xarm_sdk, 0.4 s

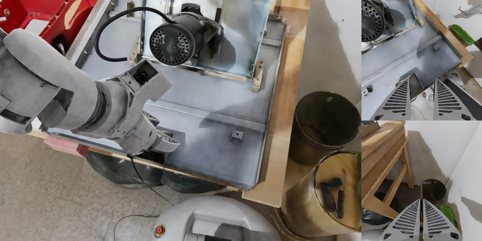R 576 -375 101, 64 7 -76, 12 -99 0, 4. L 439 148 301, 26 -22 -94, -65 -76 0, 59. Camera 230 29 827, 42 15 -90, 17 -98 -9
right.set_servo_cartesian([576.0, -374.6, 100.7, 179.7, -40.1, 6.9])
right.set_gripper_position(26)
left.set_servo_cartesian([439.0, 148.1, 300.9, 180.0, -20.1, -40.3])
left.set_gripper_position(419)

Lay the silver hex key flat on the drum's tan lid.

right.set_servo_cartesian([567.7, -395.7, 49.2, 180.4, -39.7, 5.5])
right.set_gripper_position(0)
left.set_servo_cartesian([438.6, 147.9, 300.9, 179.9, -20.1, -40.3])
left.set_gripper_position(427)
